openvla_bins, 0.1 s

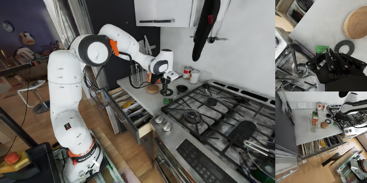R 214 21 886, 10 80 59, 18 -60 78, 12. Camera 593, -10 -82 -57

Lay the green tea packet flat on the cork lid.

133 132 125 127 132 131 153
